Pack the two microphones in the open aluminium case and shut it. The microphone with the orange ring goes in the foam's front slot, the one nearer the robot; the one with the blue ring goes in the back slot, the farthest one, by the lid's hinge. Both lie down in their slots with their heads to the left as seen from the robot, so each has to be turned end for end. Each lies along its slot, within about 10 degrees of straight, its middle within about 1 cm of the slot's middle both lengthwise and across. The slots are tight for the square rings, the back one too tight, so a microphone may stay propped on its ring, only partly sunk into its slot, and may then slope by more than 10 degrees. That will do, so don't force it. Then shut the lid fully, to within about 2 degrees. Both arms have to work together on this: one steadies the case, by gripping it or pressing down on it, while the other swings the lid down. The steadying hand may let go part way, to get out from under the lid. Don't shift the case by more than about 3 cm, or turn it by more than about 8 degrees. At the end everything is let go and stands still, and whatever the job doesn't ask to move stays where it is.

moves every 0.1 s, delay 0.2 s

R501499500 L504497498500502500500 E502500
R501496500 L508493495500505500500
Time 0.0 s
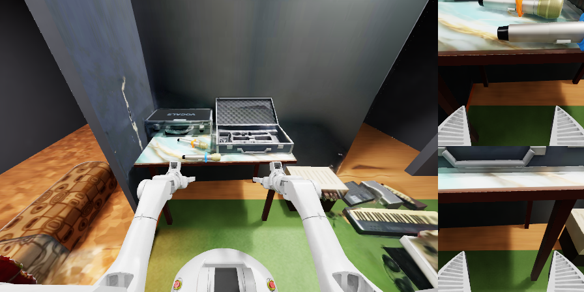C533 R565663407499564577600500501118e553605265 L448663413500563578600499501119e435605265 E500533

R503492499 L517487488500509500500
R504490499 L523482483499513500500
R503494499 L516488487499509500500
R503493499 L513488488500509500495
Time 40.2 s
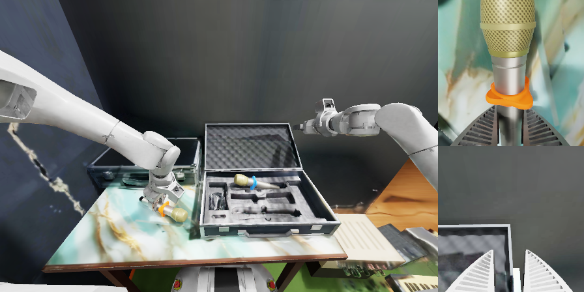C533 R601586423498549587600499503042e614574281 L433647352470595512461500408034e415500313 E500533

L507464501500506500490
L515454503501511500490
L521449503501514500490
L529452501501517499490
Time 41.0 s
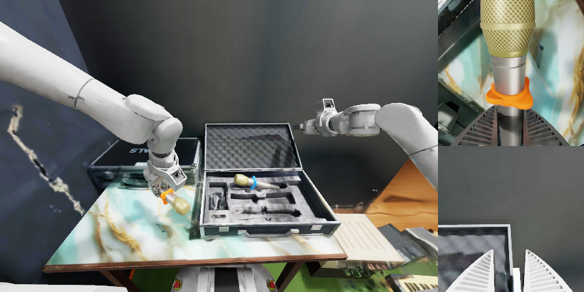C533 R601586423498549587600499503042e614574281 L446619351476595521434499425034e415480303 E500533

L521493498500513500490
L527496497500518500490
L533496496500521500490
L534496496500521500490e513490500
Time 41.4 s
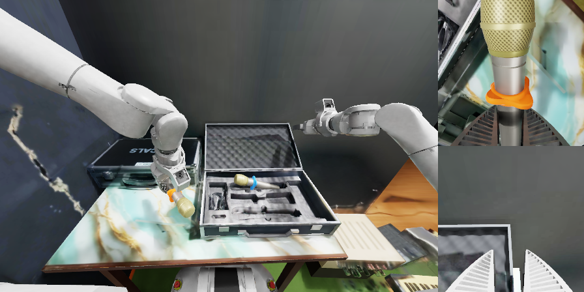C533 R601586423498549587600499503042e614574281 L455616349481595526419500441034e417476301 E500533

L534497496500521500490
L534497496501522501490
L533498496501522500490
L533498495500521500490
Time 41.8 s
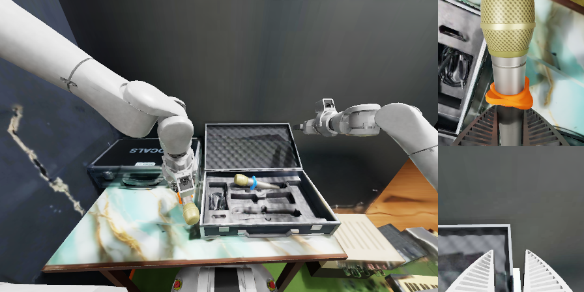C533 R601586423498549587600499503042e614574281 L468615348489595530406500466034e421473301 E500533

L533498496500521500490
L533498499500521500490
L532499500500521501490
L532499501500521501490
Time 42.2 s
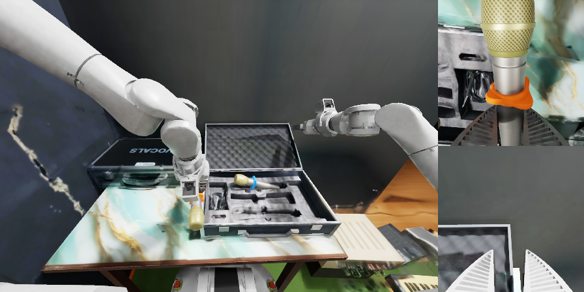C533 R601586423498549587600499503042e614574281 L480615347498595532400500494034e426471301 E500533

L531500500500521500490e508502506
L531500500500521500490e508503506
L531501498500520500490
L531501498500520501490
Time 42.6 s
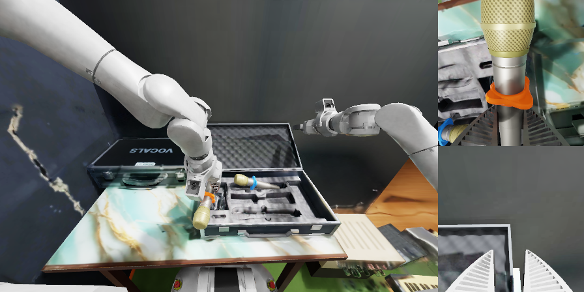C533 R601586423498549587600499503042e614574281 L493614347508595531403500523034e430471303 E500533

L531501498500521501490
L531501498500521500490
L530501497500521500490
L530501496500520501490
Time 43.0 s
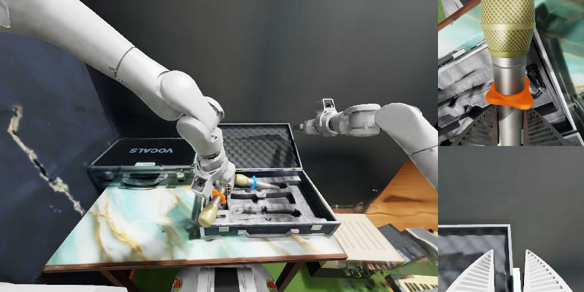C533 R601586423498549587600499503042e614574281 L506614347517595528413501549034e436471305 E500533

L530502496500520501490
L531502496500521501490e516508509
L530503497500521501490
L529504496500520501490
